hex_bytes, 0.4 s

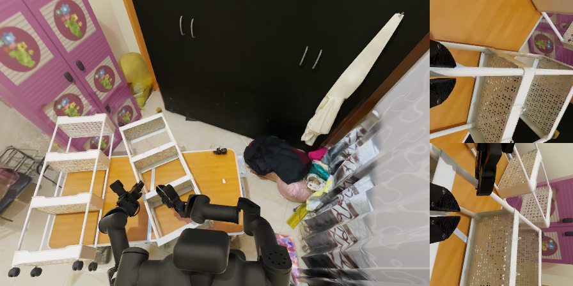R -317 1229 406, -66 44 60, 70 10 70, 6. L -443 1259 441, -5 67 74, 82 -39 41, 14. Camera 1446, 0 87 50, 100 0 0

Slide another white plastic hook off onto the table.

7E17E87CB806801805FFF7FD806801800800800FFF
